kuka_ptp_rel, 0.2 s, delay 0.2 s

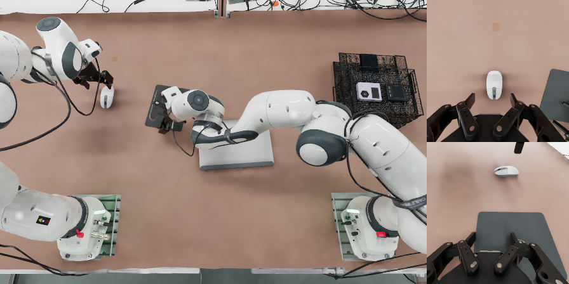R joints 48 75 23 -58 -36 161 0, 411 267 8, 19 52 -83, 97 -23 8, 88. L joints -15 16 15 -133 -7 147 3, 521 521 86, -1 0 -100, -1 -100 0, 88. Camera -48 35 1022, 32 1 -95, -1 -100 -1

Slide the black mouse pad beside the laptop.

R: PTP_REL {A1 -0.65, A2 0.20, A3 0.15, A4 0.15, A5 0.02, A6 0.03, A7 -0.77}
